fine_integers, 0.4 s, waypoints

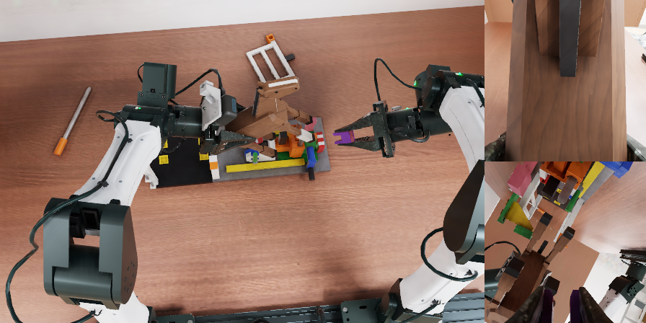R 341 -171 184, 7 88 -47, -88 -18 -45, 21. L 363 17 215, -3 -97 -25, -100 2 5, 52. Camera 49 61 910, 33 -4 -94, -8 -100 1
34057,-17127,18448,-18006,11166,5832,2134,36278,1686,21472,13920,-13698,10286,5195

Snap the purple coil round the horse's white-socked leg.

34251,-13466,22947,-15345,13122,8688,856,36230,1766,21375,13978,-13664,10229,3784
